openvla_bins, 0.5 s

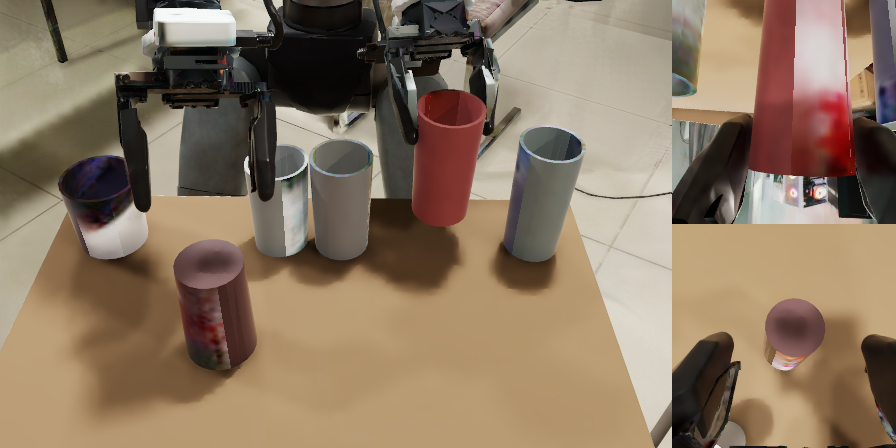R -96 -24 513, 7 99 -7, -97 6 -23, 71. L 92 -85 594, 11 99 -10, 99 -10 12, 55. Camera 374, -1 -76 -66

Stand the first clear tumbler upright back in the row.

127 133 133 140 142 128 244 128 139 138 129 128 128 49
